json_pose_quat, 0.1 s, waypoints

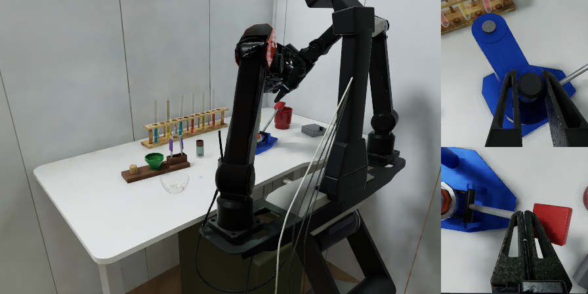R 381 -209 165, 54 19 -82, 34 -94 1, 0. L 362 -71 219, 82 -27 -50, -32 -95 -1, 20. Camera -496 756 501, 73 -57 -39, -61 -79 0
{"right": {"position": [0.381, -0.209, 0.165], "rotation": [0.048, -0.940, -0.165, -0.294], "gripper": 0.000}, "left": {"position": [0.362, -0.071, 0.219], "rotation": [0.078, 0.854, -0.140, 0.495], "gripper": 0.020}}

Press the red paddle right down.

{"right": {"position": [0.381, -0.209, 0.166]}}
